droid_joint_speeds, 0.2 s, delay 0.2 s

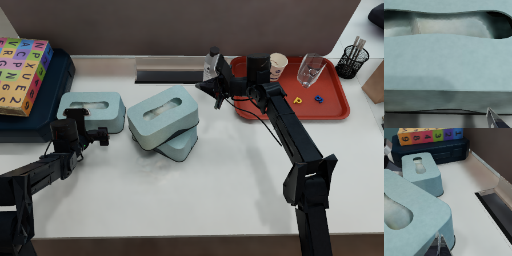R joints 11 145 138 -22 -58 -26, 590 -40 187, 28 92 -28, 96 -29 -3, 0. L joints 2 115 63 17 1 2, 525 319 45, 81 1 -59, 1 -100 -1, 87. Camera 16 4 851, 54 -2 -84, -1 -100 2

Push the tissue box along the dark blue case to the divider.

[0.00, 0.00, 0.00, 0.00, 0.00, 0.00, 1.00, -0.01, 0.57, 0.98, -0.42, -0.01, -0.01, 0.00]
